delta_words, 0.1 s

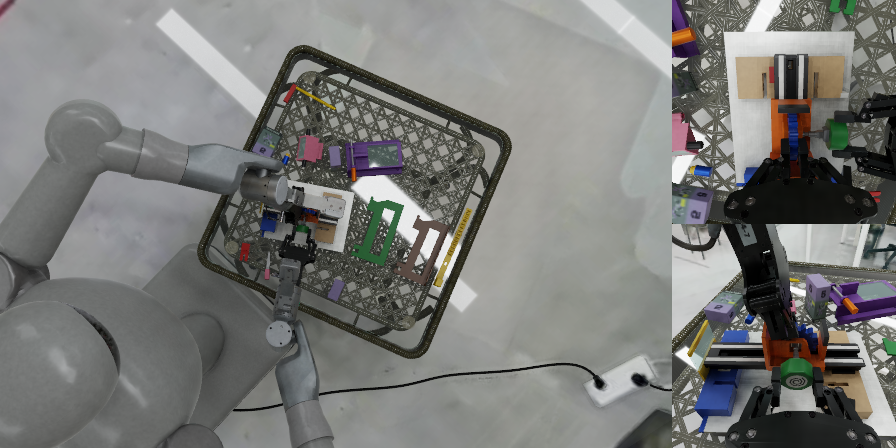R -85 1413 117, 17 27 95, 98 0 -18, 29. L -83 1390 176, 25 97 -5, -20 0 -98, 8. Camera 1491, 0 99 10, 100 0 0

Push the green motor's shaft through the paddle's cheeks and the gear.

R right 1 away 3 tipaway 0 close 29 L right 0 close 8
